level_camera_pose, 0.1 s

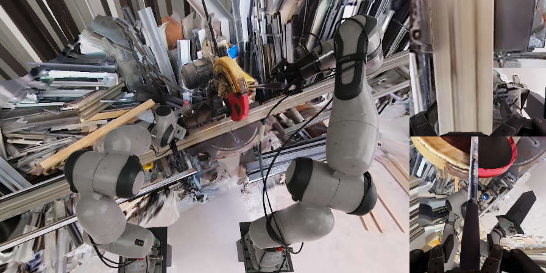R 248 660 576, -78 61 -14, 59 64 -50, 54. L -181 1163 579, 0 100 0, 40 0 -92, 89. Camera 1266, 0 87 49, 100 0 0
R562665394422561486559564450054 L455791395500600500540500408089

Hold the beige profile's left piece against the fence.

R562666394422561486559563450055 L454790395500600500540500408089
